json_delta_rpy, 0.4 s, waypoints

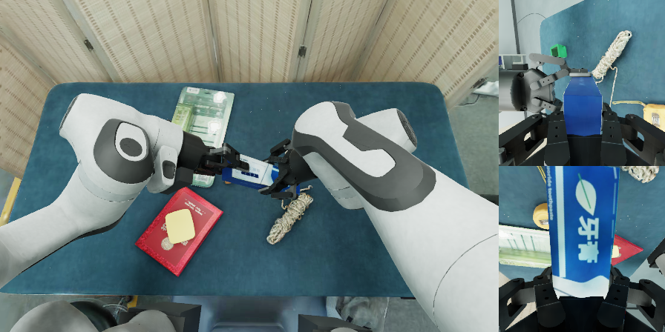R 392 -14 205, -4 67 -74, -100 -8 -1, 54. L 386 51 262, 5 -74 -67, -5 66 -75, 31. Camera 149 -3 870, 38 4 -93, 8 -100 -1

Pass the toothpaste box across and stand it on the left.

{"right": {"position": {"x": -1.2, "y": 0.5, "z": 0.0}, "rotation": {"roll": -0.3, "pitch": 0.8, "yaw": 0.2}, "grip": 1.00}, "left": {"position": {"x": -0.8, "y": -0.8, "z": -0.2}, "rotation": {"roll": 0.2, "pitch": 0.1, "yaw": 0.1}, "grip": 0.00}}
